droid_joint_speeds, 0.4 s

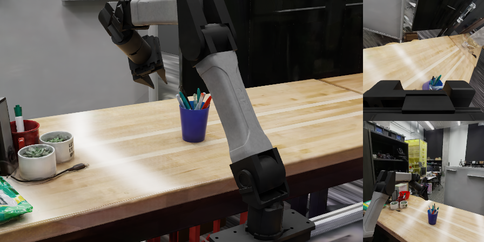R joints 8 126 118 -52 47 22, 502 -47 158, 44 -68 -59, -57 -72 39, 35. Camera -572 520 490, 81 -48 -34, -51 -86 2

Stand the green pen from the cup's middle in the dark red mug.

[-0.05, 0.13, 0.22, -0.21, 0.06, 0.05, 0.53]
